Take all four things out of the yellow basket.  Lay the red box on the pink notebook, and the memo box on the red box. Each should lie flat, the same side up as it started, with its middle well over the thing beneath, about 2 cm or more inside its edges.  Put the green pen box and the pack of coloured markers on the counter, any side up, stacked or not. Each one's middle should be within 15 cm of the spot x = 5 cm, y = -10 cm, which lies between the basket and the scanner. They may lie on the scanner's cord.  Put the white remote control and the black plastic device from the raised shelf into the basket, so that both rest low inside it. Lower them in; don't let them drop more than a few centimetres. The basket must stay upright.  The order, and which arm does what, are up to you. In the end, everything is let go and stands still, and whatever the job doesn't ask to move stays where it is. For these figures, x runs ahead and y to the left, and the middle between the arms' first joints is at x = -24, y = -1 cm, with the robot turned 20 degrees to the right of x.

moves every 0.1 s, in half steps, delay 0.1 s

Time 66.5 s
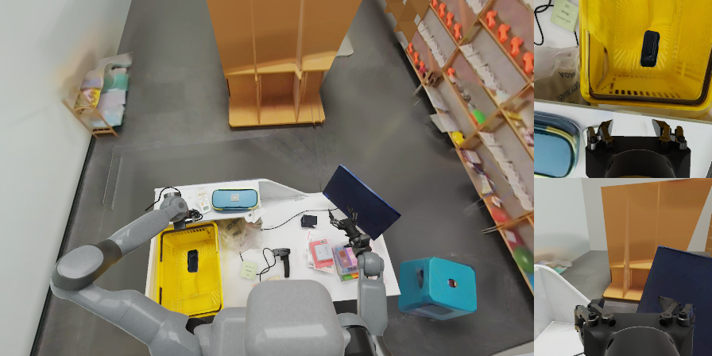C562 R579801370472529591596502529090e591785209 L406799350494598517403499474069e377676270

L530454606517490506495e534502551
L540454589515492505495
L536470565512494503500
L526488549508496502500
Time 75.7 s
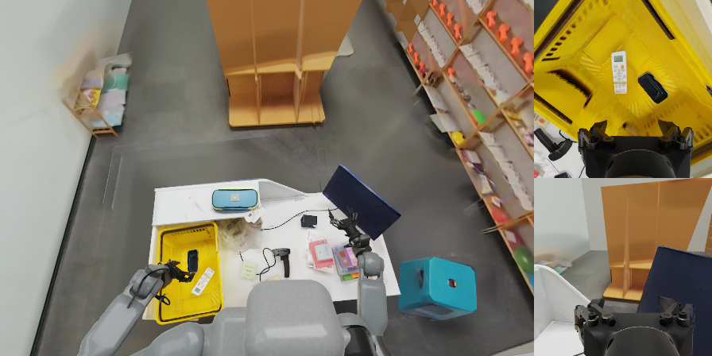C562 R579801370472529591596502529090e591785209 L409809298517594530414499552088e369707194

hold
hold
hold
hold
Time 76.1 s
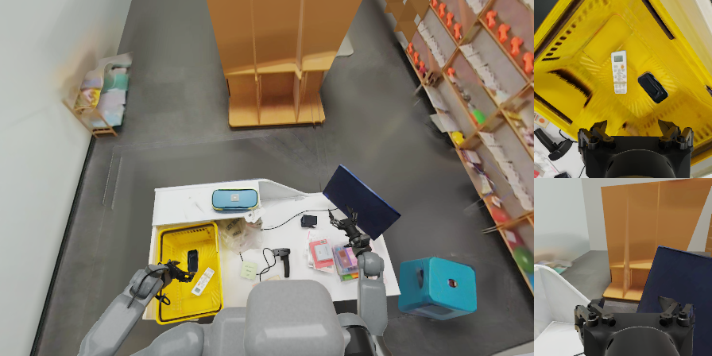C562 R579801370472529591596502529090e591785209 L409809298517594530414499552088e369707194

hold
hold
hold
hold
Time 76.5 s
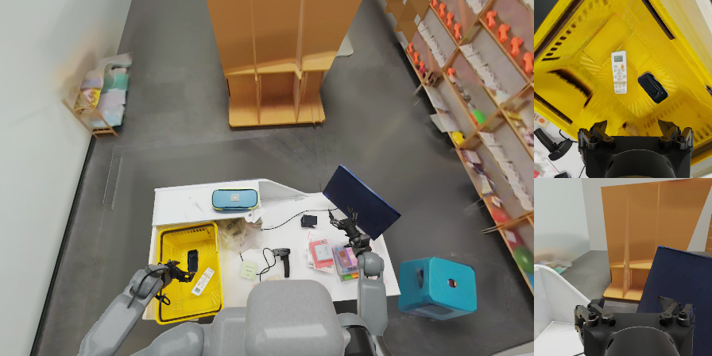C562 R579801370472529591596502529090e591785209 L409809298517594530414499552088e369707194

done
